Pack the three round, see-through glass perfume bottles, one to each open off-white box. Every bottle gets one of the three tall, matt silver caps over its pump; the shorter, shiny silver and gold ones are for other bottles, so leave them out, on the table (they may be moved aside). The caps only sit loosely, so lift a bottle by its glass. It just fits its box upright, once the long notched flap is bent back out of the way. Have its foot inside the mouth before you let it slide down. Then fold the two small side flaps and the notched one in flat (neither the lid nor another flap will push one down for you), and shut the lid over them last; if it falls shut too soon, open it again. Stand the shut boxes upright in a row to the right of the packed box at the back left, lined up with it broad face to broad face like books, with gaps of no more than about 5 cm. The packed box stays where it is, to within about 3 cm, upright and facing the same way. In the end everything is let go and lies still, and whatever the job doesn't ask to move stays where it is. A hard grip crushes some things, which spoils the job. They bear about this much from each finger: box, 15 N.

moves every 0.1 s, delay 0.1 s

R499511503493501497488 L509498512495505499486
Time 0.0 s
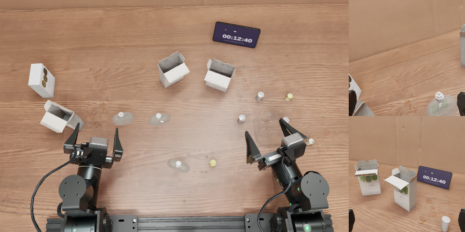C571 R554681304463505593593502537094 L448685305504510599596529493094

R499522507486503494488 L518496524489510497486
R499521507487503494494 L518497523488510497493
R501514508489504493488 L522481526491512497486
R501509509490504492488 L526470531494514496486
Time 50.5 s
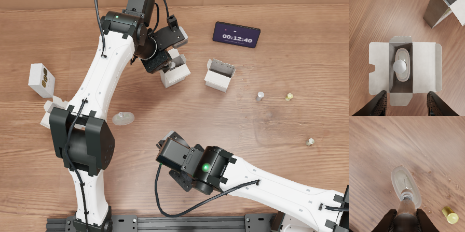C571 R505701282482596519571499571018 L491687354540590519547499412038

R493480498503500507500
R490480500503500508500
R489480500503500508500
R489480500503500508500
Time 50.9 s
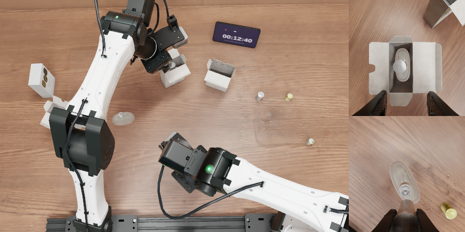C571 R506701282482597519571499571018 L491687354540590519547499412038

R488480500503500508500
R489482500503500507500
R490486501502500506500
R491489502502500504500
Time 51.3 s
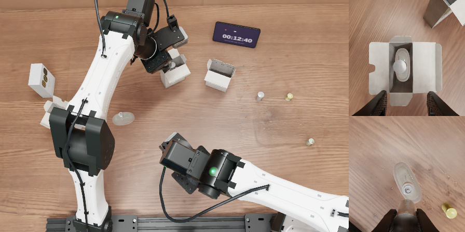C571 R506699281479596521571500571018 L491687354540590519547499412038

R492491503502500503500
R494494502
R498497502
hold
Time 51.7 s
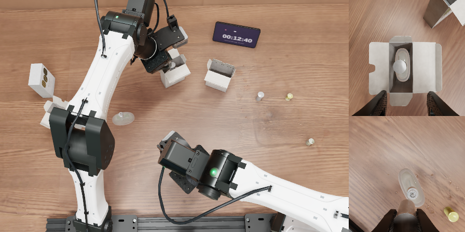C571 R504696281476595522570502571018 L491687354540590519547499412038

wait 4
R501503503
R502506505
R503509506
R506512506
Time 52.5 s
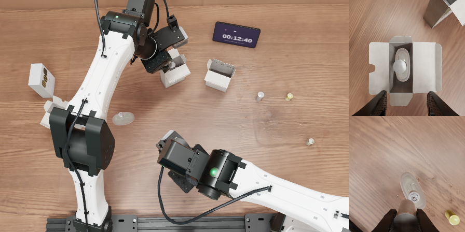C571 R502696282474594523570503571018 L491687354540590519547499412038

R508514505498500496500
R510518503498500496500
R509521501498500496500
R510521499497499495500
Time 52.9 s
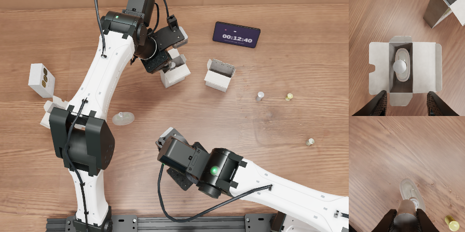C571 R501695284471593524571503571018 L491687354540590519547499412038

R512520498497499494500
R511518498497499494500
R511518498497499495500
R511518499497500495500
R511518498497500494500
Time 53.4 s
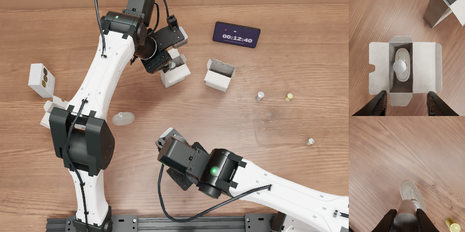C571 R501696284471593524571503571018 L491687354540590519547499412038

R508514498497499495500
R505510498498499497500
R504507499
R502504499
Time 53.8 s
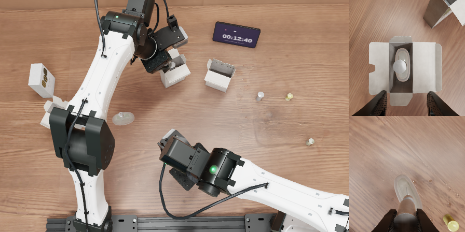C571 R504700284475594523570502571018 L491687354540590519547499412038

hold
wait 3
R500499500501500501500
R500498500503500502500
R499500501503500503500
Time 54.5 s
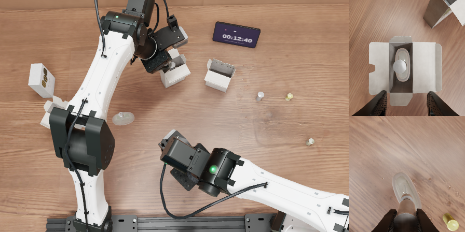C571 R504701284475594522570501571018 L491687354540590519547499412038

R498500500503500503500
R498497500502500503500
R499494500502501503500
R499493501502501503500
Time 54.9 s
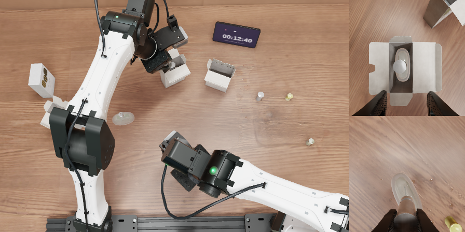C571 R504703283475594523570502571018 L491687354540590519547499412038

R498492500502500503500
R498492500502500503500
R498492500502500502500
R499493501
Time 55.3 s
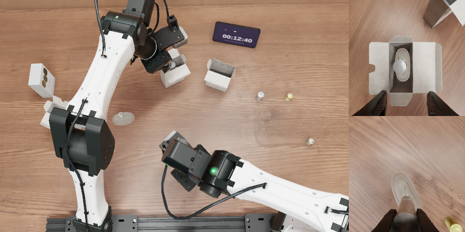C571 R504703284474594523570502571018 L491687354540590519547499412038

R499495501
R499496501
R500497501
R499498501
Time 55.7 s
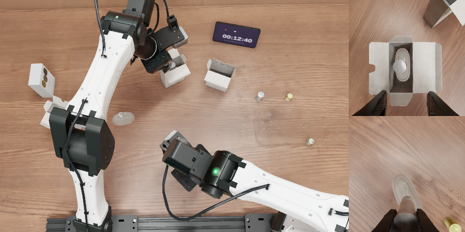C571 R504702284473593524570502571018 L491687354540590519547499412038

R499498501
hold
R499498500
R499498500
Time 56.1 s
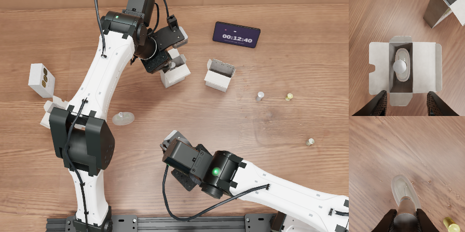C571 R504702284473593524570502571018 L491687354540590519547499412038

R498498500
R498498500
R498498500
R498498500
R497499500
R497501500
R498502500
R499502500
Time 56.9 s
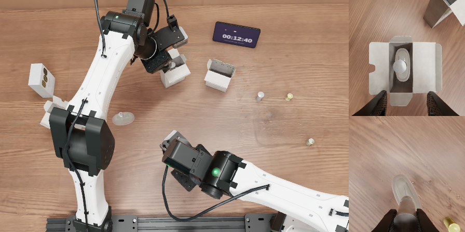C571 R504701284473593524570502571018 L491687354540590519547499412038

R499502500
R499502500
R499502501
R499502501
R499502501
R500502500
R500502500
R501502500
R500502500
R500502500
R501502500
R501506500
R502509499
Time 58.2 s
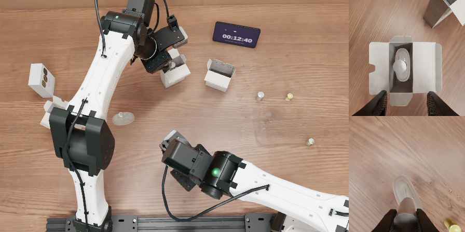C571 R503701284472593525570502571018 L491687354540590519547499412038

R504511498
R507515497498500497500
R508518496498500496500
R508517496498500496500
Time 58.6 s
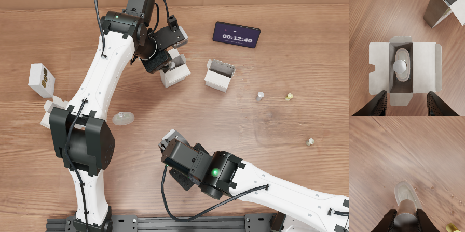C571 R502701285470592526570503571018 L491687354540590519547499412038

R508517496498500496500
R508517496498500497500
R509517496498500497500
R511517495498500495500
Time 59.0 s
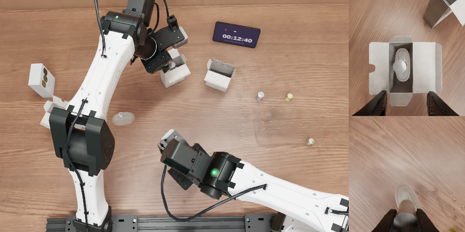C571 R501702285468591527570503571018 L491687354540590519547499412038

R513517494497500494500
R513517494497500494500
R513517494497500494500
R513517494497500494500
R513517494497500494500
R512516494497500494500
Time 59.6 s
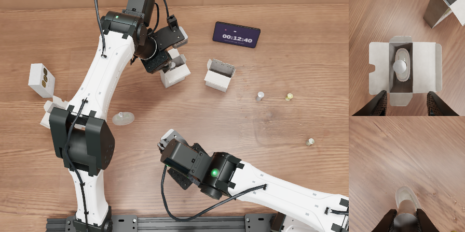C571 R500702285468591527570503571018 L491687354540590519547499412038

R512516494497500494500
R512516494497500494500
R512516493497500494500
R512516493497500494500
R512516493496500494500
R512516493496500495500
R511516494496500495500
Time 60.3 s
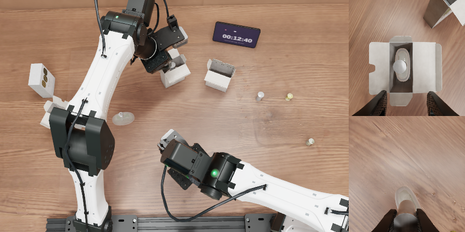C571 R501702285468590528570503571018 L491687354540590519547499412038

R512516493496500495500
R500500500500500500500
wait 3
R500491500500500501500
R498481501
R501475500
R500470500500500502500
R498470501501500503500
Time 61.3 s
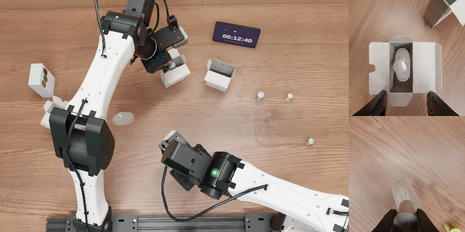C571 R504702284473593525570501571018 L491687354540590519547499412038

R496471502502500505500
R495479503502500506500
R494485503502500506500
R493488503502500506500
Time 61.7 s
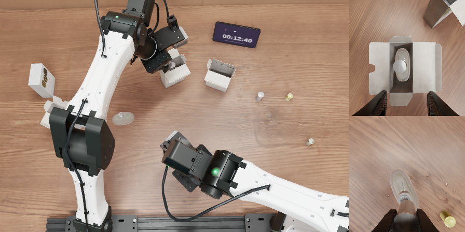C571 R505700283477594524570500571018 L491687354540590519547499412038

R494491503502500505500
R496495502501500504500
R498498501501500503500
R498498501
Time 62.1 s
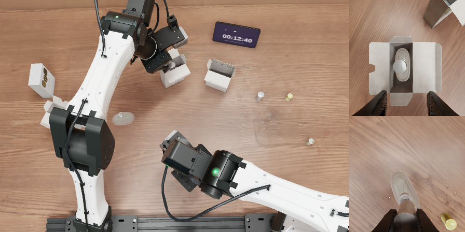C571 R505701283475594524570500571018 L491687354540590519547499412038

R496497502501500504500
R494496503502500504500
R495495502501500504500
R497495502501500503500
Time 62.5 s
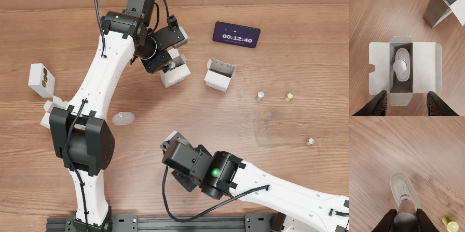C571 R505702284475593525570500571018 L491687354540590519547499412038

R497495502501500503500
R497494502501500503500
R497494502501500503500
R497494501
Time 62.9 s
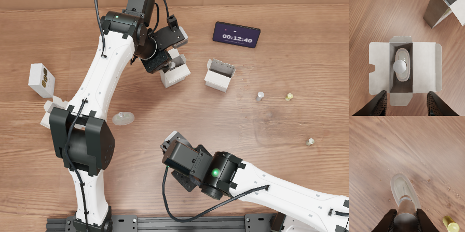C571 R504702284474593525570500571018 L491687354540590519547499412038

R498494501
R498494501
R498495501
R498495501
R499497500
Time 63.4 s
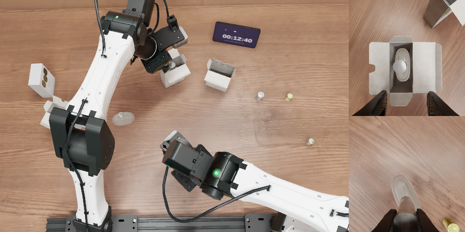C571 R504701284473593526570501571018 L491687354540590519547499412038

R499498500
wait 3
R499501500
R498503500499500499500
R499505500
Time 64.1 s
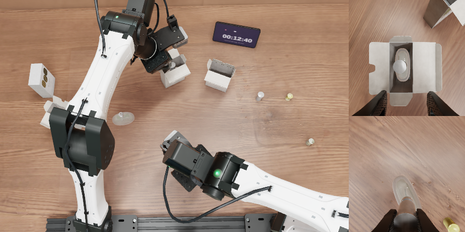C571 R504701284472593526570501571018 L491687354540590519547499412038

R499507501
R499509501499500497500
R500512500498500496500
R500514500498500495500
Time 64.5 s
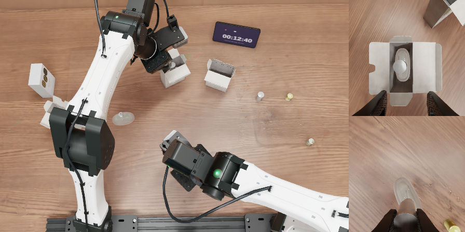C571 R503701284472592526570502571018 L491687354540590519547499412038

R500515500498500495500
R500515500498500495500
R500515501498500495500
R501512501498500496500
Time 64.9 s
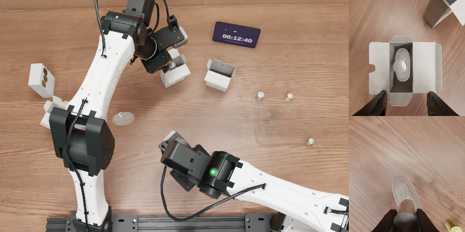C571 R503703284474593524570501571018 L491687354540590519547499412038

R500510501499500497500
R500507501
R500508500
R501508500499500497500
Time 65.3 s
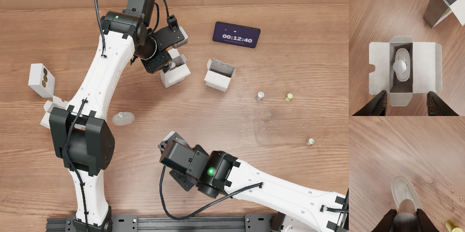C571 R503704284475594524570501571018 L491687354540590519547499412038

R501508500499500497500
R501506500
R500503501
hold
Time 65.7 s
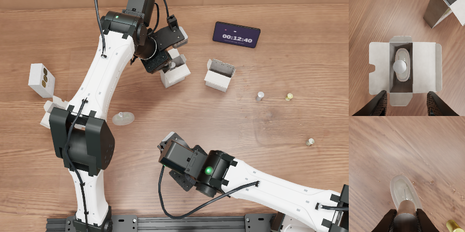C571 R504706284477594523570500571018 L491687354540590519547499412038

hold
hold
hold
R499499501500500500522 L512505507504500503495
